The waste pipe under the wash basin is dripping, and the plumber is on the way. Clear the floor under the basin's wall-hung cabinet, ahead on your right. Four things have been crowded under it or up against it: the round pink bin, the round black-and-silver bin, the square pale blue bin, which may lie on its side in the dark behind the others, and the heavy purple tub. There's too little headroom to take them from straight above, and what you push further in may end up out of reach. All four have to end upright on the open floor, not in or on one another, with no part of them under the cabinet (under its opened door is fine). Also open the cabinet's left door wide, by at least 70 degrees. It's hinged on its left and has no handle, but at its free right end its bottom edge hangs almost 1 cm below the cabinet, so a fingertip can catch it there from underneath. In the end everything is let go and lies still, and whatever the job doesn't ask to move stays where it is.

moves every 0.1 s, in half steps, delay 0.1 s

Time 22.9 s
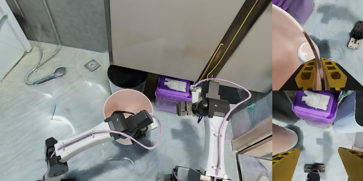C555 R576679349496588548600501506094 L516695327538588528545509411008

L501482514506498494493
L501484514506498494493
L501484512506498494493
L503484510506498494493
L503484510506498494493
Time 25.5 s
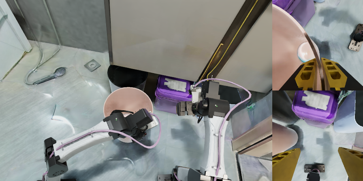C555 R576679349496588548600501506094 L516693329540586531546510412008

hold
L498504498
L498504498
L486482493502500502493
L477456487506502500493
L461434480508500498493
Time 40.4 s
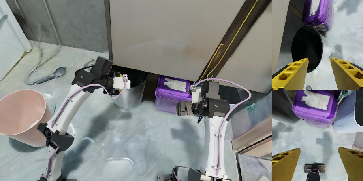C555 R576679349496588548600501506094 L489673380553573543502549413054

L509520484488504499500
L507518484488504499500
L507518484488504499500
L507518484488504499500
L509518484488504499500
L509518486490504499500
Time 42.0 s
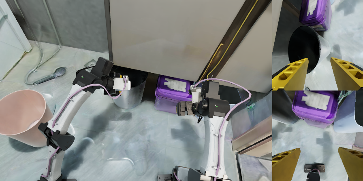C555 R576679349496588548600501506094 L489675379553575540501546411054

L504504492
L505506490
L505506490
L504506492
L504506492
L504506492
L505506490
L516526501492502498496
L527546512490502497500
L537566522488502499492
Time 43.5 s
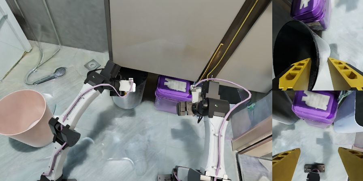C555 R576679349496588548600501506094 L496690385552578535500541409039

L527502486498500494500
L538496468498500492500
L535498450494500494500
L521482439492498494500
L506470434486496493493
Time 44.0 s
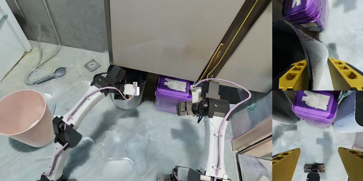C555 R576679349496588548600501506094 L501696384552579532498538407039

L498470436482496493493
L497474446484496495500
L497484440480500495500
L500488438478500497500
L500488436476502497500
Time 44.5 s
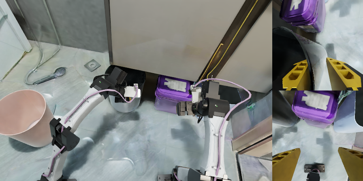C555 R576679349496588548600501506094 L502694377553580528501532405033

L498490438476502497500
L497488444478502497500
L497486454482500497500
L496484460486500497500
L498480470490502497467
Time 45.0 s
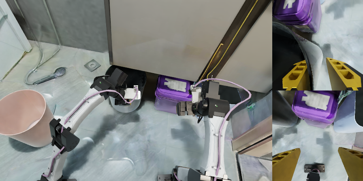C555 R576679349496588548600501506094 L502695373553582522501525403033

L499478478492502496467
L499480484490502497488
L504476504500502496494
L506476508504502494494
L506472506506502492494
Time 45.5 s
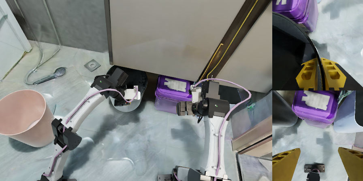C555 R576679349496588548600501506094 L501696370552584516501518402006

L506472504506502492494
L506472504508502492494
L508472506508502492494
L508472506508502492494
L508472506508502492494
L508472508508502492494
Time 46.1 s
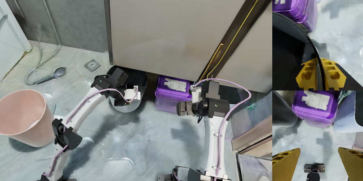C555 R576679349496588548600501506094 L501696370551585515501517401006

L508472508509502490494
L508472508509502490494
L508472506509502490494
L508472508511502491494
L508472508510502493494
L508472508510502493494
L508472508510502493494
L488454499503494490494
L471436490497486488494
L449420481489478485494
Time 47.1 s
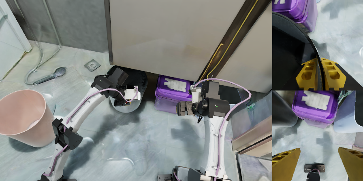C555 R576679349496588548600501506094 L501695369551585514501515401006

L431404476487472485494
L413398477491466485494
L403396478495462486494
L419406479501468486494
L418428489505468488494
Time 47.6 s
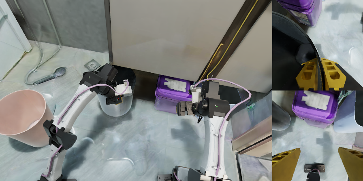C555 R576679349496588548600501506094 L490690368551585513518504402006

L420454499507466490494
L419470507506466492494
L413466519512462493494
L410458529518460493494
L412454529520460495494
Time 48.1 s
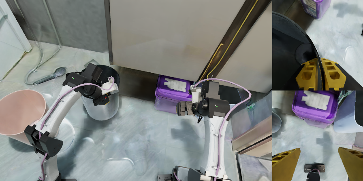C555 R576679349496588548600501506094 L472687366548586519540497409006

L410454527520462495494
L408460525520464497494
L417466521518470497494
L421474516516478499494
L429480512516488499494
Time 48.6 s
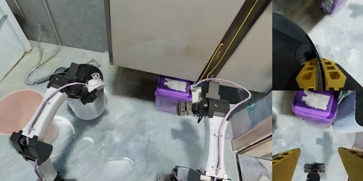C555 R576679349496588548600501506094 L455686370543585530559499419006

L450480507516494499494
L468488504516500499494
L484492503516504497494
L490494501518504497494
L492484504518502495494
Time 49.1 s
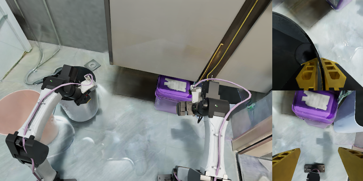C555 R576679349496588548600501506094 L447691370540587530563498422006

L494478506518502497494
L494480508516502497494
L496486506516502497494
L494490504514502497494
L494492502512500497494
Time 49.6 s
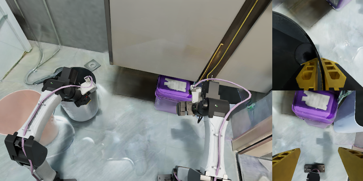C555 R576679349496588548600501506094 L447694370541586532562499422006

L494494502510500497494
L494494502508500496494
L494494502508500498494
L496494504506500498494
L496494504506500498494
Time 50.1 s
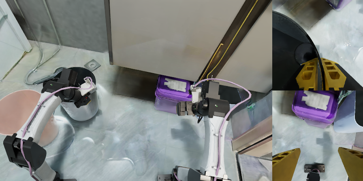C555 R576679349496588548600501506094 L447694370541585533562500422006

L496494504506500498494
L496494504506500498494
L496494504506500498494
L496494504506500498494
L496494504506500498494
L498494506
L500496506
L500496506
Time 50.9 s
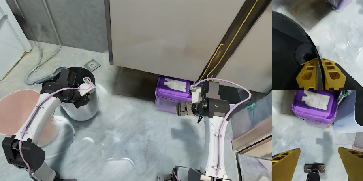C555 R576679349496588548600501506094 L446694370542584534563500422006

L500496506
L500496506
L500492506504500500540
L500488506504500500540
L492448494502496494531
L485414475499494490506
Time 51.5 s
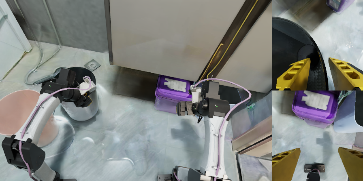C555 R576679349496588548600501506094 L447692372543582538562504422045

L470386458499484486500
L461386440495478484500
L447412417487468485500
L437430408483458485500
L456466423479468489500
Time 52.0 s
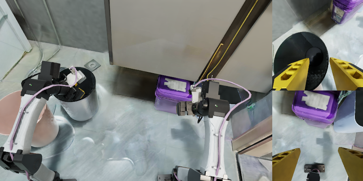C555 R576679349496588548600501506094 L440671371543574552569510428049

L477494445476478491500
L494516466476488495500
L497528476474490497500
L497526478476492499500
L497524478478492499500
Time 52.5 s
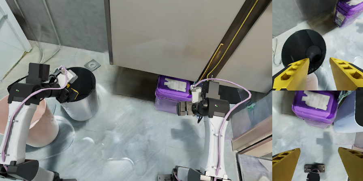C555 R576679349496588548600501506094 L435664365541572556577506436049

L497524480478494499500
L497522482480494499500
L497522482480494499500
L499522482480494499500
L499522482480494499500
L499522482480494499500
L497522482480494499500
L499522482480494499500
L499522484482494499500
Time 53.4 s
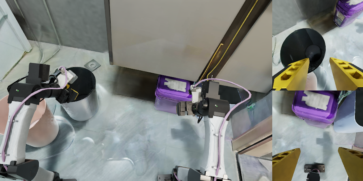C555 R576679349496588548600501506094 L435664364541573555577504437049

L499522484482496499500
L499520486484496501500
L499520486484496501500
L499520486484496501500
L499520486484496501500
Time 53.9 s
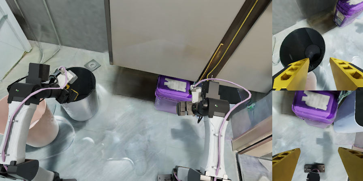C555 R576679349496588548600501506094 L434664363541573555578504437049

L499520488484496501500
L499520488484496501500
L499520488484496499500
L499520486484496499500
L499520486484496501500
R514504505506514504500 L499520486486496501500
R528506508514528509500 L499520486486496501500
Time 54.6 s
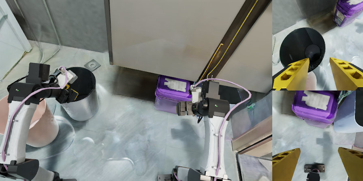C555 R576679349496588548600501506094 L434664364541573555578504437049

R539510512519540513494 L499520486486496499500
R541504514523544513494 L499520486486496499500
R541498522527546516494 L499520486486496499500
R543496526529546516500 L499520486486496499500
R545498527529546516495 L499520486486496499500
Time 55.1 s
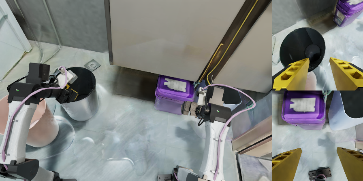C555 R583683349503584555598508482087 L434664364541573555578503437049

R545498527529546516500 L499520486486498501500
R545496525531548516495 L499518490488498501500
R545496525531548514500 L500514494492498502500
R549494525531550514500 L500510498494498502500
R551492525531550514500 L500508498
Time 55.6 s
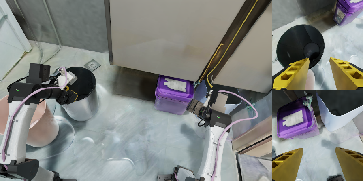C555 R589686351511578562589520460080 L434665362540575552579501438049

R555492525531552512494 L502508498
R555494521529552512494 L502508500
R555492521529552512494 L502506500
R557490519531552512500 L502506500
R559492519531554510500 L502506500
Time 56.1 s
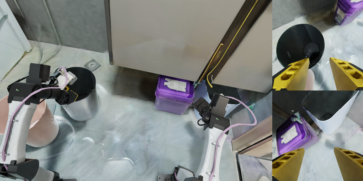C555 R597688355524570567570536438073 L434666362540576552579500439049

R559492517531554510500 L502506500
R559490517531554510494 L502506500
R561490516531554510494 L502504500
R561494516529554510494
R561500516527554512500
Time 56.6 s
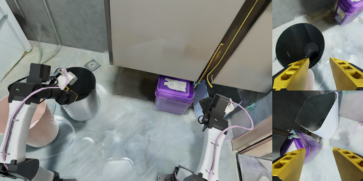C555 R605689358538563568546550427066 L434666362540576551579500439049

R563504516527556512495
R563504514527556512500
R550500509522542507500
R546498507520540505500
R542498506520536505500
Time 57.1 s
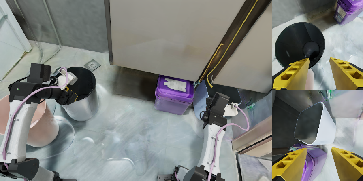C555 R612691361551559562520562424061 L434667362539577551579500439049

R542502506518536505500
R534502504514528503500
R532500502512526503494
R532500502512526501494
R534500502512526503500
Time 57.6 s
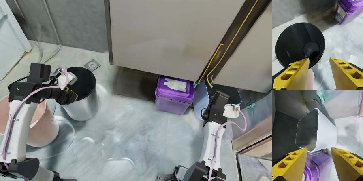C555 R616692363557557559507568427058 L434667362539577551579500439049

R534500502512526503500
R532498502512526501500
R526492501510520499500
R522488501508516496500
R518488501506512496500
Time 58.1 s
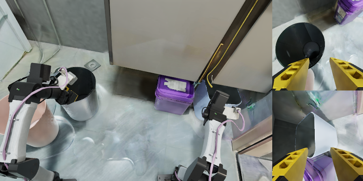C555 R619694364561557554496571430055 L434667362539577551579500439049

R516488501504508494500
R514486503504508494500
R514486503504506494500
R514486503504506494500
R512486503504506494500
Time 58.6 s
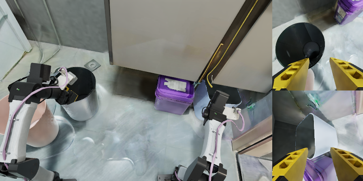C555 R620694364562557553494572430055 L434667362539577551579500439049

R512488503504506494500
R512488503504506494500
R512488503504506496500
R512488501504506496500
R512488501504506496500
R512488501502506496500
R512488501502506496500
R512488503502506494500
R512488501502506494500
R529504514500504494500
R547520527498500494500
R562532538496498492494
R564534546496494492494
R559528549501490490494
R559524553501488490500
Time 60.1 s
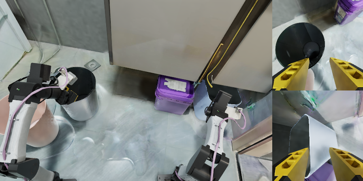C555 R628702367563560550493568427049 L434667362539577551579500439049

R544506541503490490500
R526492528505494490500
R526494505507496490500
R537504490507496490500
R534510474500498492500
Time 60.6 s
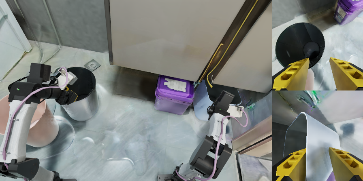C555 R634707372562559552497568426047 L434667362539577551579500439049

R520508465492498496500
R506506456482498497493
R503508444476500499493
R502512432468502500492
R500520428460502502500
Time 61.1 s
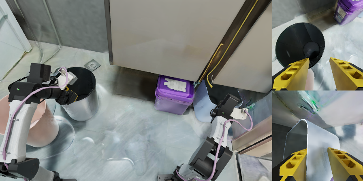C555 R638706368563557553501567426040 L434667362539577551579500439049

R498524424452502501494
R500528422448504503500
R500530430454506503500
R500532430454506503500
R500532432454506503500
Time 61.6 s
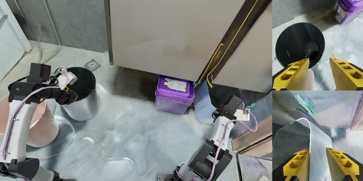C555 R638706361562565544502555416034 L434667362539577551579500439049

R500532434454506503500
R500532438458506504500
R501530450466504502500
R500528458474504503500
R502524470478504503466
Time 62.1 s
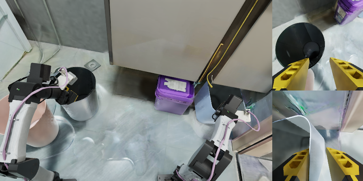C555 R638707355563570534502543410034 L434667362539577551579500439049

R503520480480504503466
R505518486482504503487
R508502508494502500500
R506502506
R506504504
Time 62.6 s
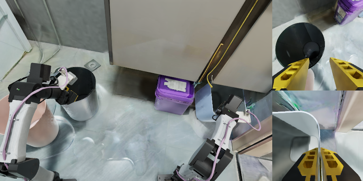C555 R638709352562573528500536407004 L434667362539577551579500439049

R506504502
R506504502
R506504502
R506504502
R506504500
R506504500
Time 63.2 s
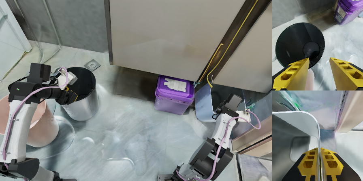C555 R638708353562573528501535406004 L434667362539577551579500439049

R504504498
R504504498
R504504498
R504504498
R504504500
R502504500
R502504500
R502504498
R502504498
R493488482490508499497
R484470467480512499497
R475452446470516498497
R468438432466518498497
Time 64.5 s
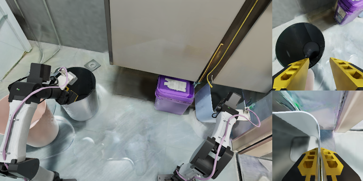C555 R637707352562575522499529404004 L434667362539577551579500439049

R467432418470518496497
R471428412476518493497
R480430429491518489497
R484428425503514484497
R485430417511512483497
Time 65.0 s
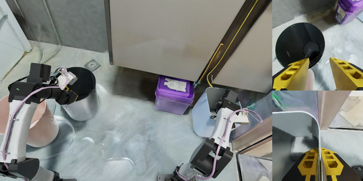C555 R630704339559581499493504400004 L434667362539577551579500439049

R483436407513510483497
R488446401511508485497
R489456405511506485497
R489464409511504487497
R487466413511500487497
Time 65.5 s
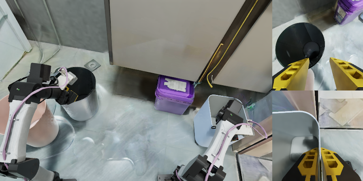C555 R626699320560580494488503401004 L434667362539577551579500439049

R489466417513498487497
R488468421515498487497
R490472423515496489497
R490474427513494489497
R493476446513492489497
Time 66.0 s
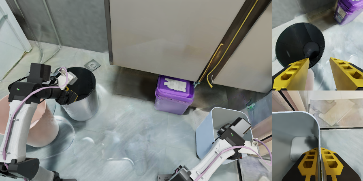C555 R622698300560579492483503402004 L434667362539577551579500439049

R497478452513490489497
R501478452513488487497
R505478450513488485497
R511476455513486483497
R520474463513484479497
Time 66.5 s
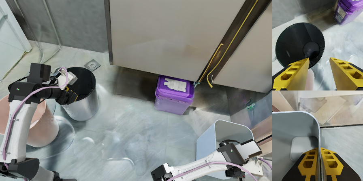C555 R619699284557581489478502402004 L434667362539577551579500439049

R530474470513480479497
R536476470511478477497
R538478472509478474497
R539478490507476474497
R538486500505476476497
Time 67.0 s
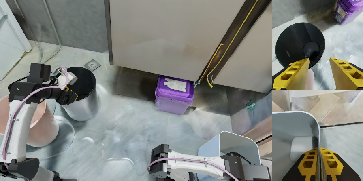C555 R619701269555583488475503403004 L434667362539577551579500439049

R536490506505476476497
R534494506507480476497
R530488506505484476497
R527490512503486478497
R523494515503488480497
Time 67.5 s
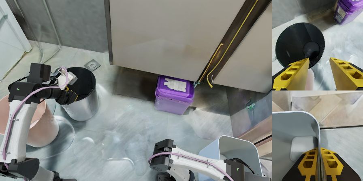C555 R621704266556582492480504402004 L434667362539577551579500439049

R519500515505490484497
R513504515505490486497
R511508515505492488497
R507514516505492490497
R505512516504492492497
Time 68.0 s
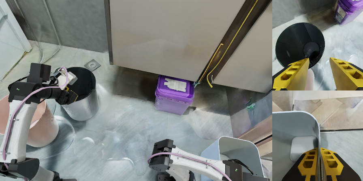C555 R623705265561579492482504402004 L434666362539577551579500439049

R503510514504494496497
R501506514504494496497
R501506514504494496540
R501504514504494494540
R501504514504494494533
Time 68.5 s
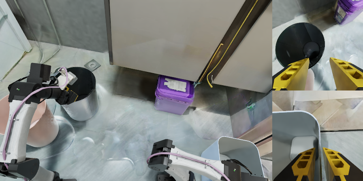C555 R624706265562578492483504402029 L434666362539577551579500439049

R499502512504494494508
R499504512504494496500
R499504512504494496500
R499504512504494496500
R499504512504494496500
R499504512504494496500
R499504514504494496500
R499502512504494496500
R499502512504494496500
R499502512504496496500
R499502514504494496500
R499502512504494496500
R497502512504496496500
R499502512504496496500
R499502512504496496500
R497502512504496496500
R497502512504496496500
R497502512504494496500
R493458512502494496500
R485414513502492496500
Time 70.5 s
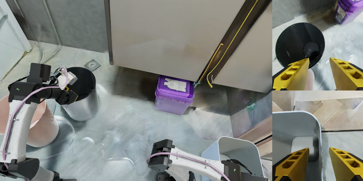C555 R624706266562578493483504402049 L434666362539577551579500439049

R481370515500492496500
R475358517500490496500
R475402545510486503495
R476446573518482507495
R479480581522482509500
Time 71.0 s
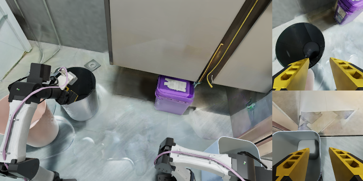C555 R625682267566575494486504401046 L434666362539577551579500439049

R487492585526486507492
R497492588528490504492
R501492588528490500495
R505490586528492498491
R509488585530494498492
